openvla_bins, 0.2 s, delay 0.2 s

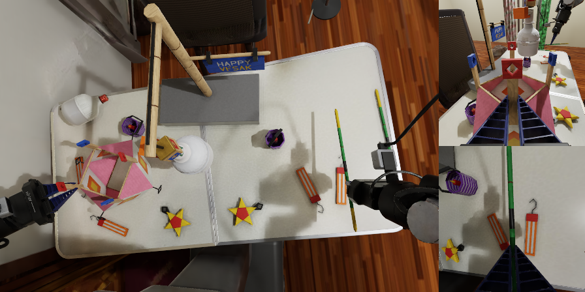R 350 99 705, -14 -17 98, 99 0 14, 7. L -395 110 704, 90 -44 6, 44 88 -15, 14. Camera 903, -19 -11 -98

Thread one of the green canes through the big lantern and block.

116 131 120 123 119 130 0 133 125 123 126 125 137 0
